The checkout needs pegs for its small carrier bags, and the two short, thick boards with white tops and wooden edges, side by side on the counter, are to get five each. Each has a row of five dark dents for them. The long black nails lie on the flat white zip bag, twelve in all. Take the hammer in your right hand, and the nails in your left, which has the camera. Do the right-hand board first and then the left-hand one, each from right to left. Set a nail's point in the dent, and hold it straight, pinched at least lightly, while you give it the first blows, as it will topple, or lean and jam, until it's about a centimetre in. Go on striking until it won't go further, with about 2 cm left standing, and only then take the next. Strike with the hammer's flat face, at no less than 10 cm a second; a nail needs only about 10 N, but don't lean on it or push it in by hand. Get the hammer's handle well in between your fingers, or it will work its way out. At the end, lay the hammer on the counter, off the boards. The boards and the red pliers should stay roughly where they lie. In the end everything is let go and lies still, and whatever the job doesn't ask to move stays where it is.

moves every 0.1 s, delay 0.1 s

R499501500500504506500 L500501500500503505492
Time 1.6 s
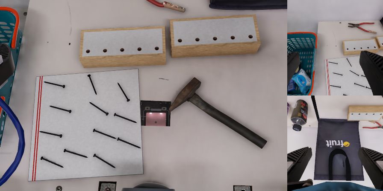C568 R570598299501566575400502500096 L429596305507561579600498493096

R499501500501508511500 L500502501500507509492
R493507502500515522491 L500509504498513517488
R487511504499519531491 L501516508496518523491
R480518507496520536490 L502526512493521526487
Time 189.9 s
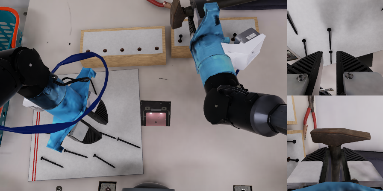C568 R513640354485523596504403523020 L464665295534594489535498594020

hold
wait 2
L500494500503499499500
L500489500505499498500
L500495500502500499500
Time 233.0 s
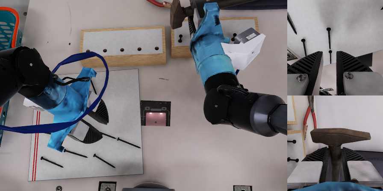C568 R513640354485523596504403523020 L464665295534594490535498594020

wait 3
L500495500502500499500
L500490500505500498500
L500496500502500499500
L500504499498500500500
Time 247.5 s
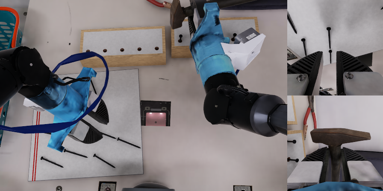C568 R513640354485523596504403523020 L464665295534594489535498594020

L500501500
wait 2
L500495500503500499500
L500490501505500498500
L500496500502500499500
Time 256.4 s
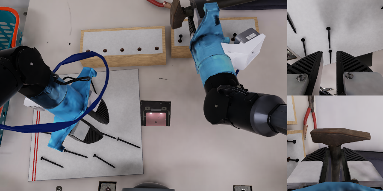C568 R513640354485523596504403523020 L464664296534593490535497594020

L500507498497501501500
L500504498
L500501500
hold
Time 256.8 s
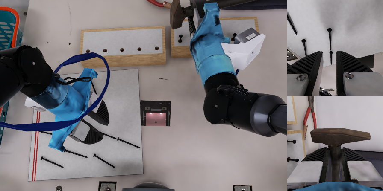C568 R513640354485523596504403523020 L464666295534593488535499594020

hold
L500495500503500499500
L500489500506500498500
L499496500502500499500
L499505499498500501500
L500507498497500501500
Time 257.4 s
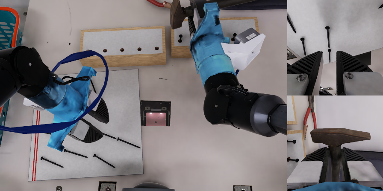C568 R513640354485523596504403523020 L464664296534593491535496594020

L500505498
hold
hold
hold
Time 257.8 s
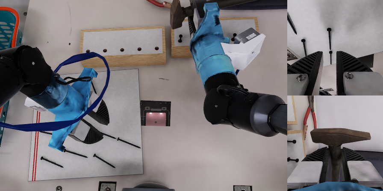C568 R513640354485523596504403523020 L464665295534593489535499594020

L499495500502500499500
L500490500505500498500
L500496500502501499500
L500504498498501501500
L500506498497500501500
L500504499
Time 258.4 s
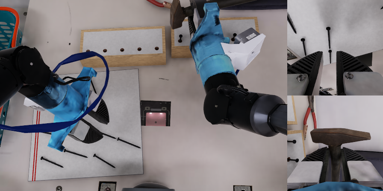C568 R513640354485523596504403523020 L464665295534593489535498594020

hold
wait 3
L500495500503500499500
L500489500506500498500
L500495500502500499500
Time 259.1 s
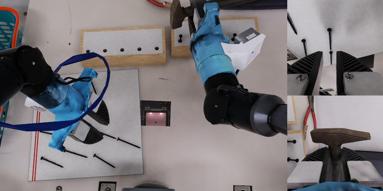C568 R513640354485523596504403523020 L464665295534593489535498594020

L500504499498500501500
L500507498497500501500
L500504499
hold
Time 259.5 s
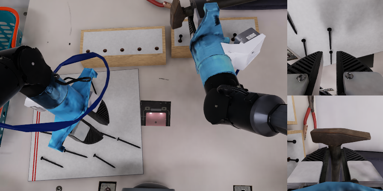C568 R513640354485523596504403523020 L464665295534593488535499594020

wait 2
L500495501503500499500
L500490501505500498500
L500496500502500499500
L500504499498500500500
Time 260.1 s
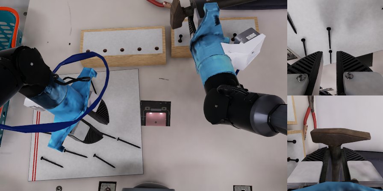C568 R513640354485523596504403523020 L464665295534593490535497594020

L500505498
L500504499
hold
hold
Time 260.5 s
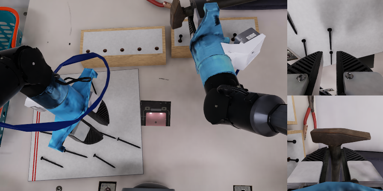C568 R513640354485523596504403523020 L464666295534593488535499594020

hold
hold
L501494500503500499500
L501489500505500499500
L501495500502500499500
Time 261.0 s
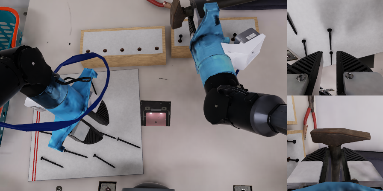C568 R513640354485523596504403523020 L464665295534593489536498593020

L500504499498500501500
L500506498497500501500
L500504499
hold
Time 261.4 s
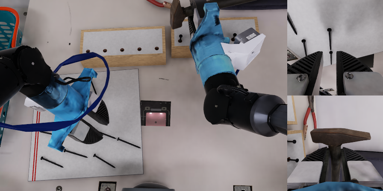C568 R513640354485523596504403523020 L464665295534593489536499593020

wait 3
L501494500503500499500
L501489500506500498500
L500495500502500499500
L500504499498500501500
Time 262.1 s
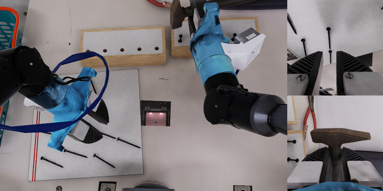C568 R513640354485523596504403523020 L464664296534593490535497593020

L500506498497500501500
L500504498
L500501500
hold
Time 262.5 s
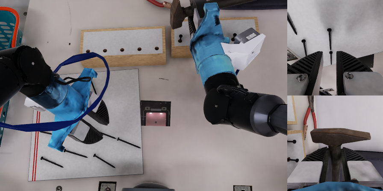C568 R513640354485523596504403523020 L464666295534593488536499593020

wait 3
L500495500502500499500
L500490500505500498500
L500496500502500499500
L500504499498500501500
L500506498497500501500
L500504498
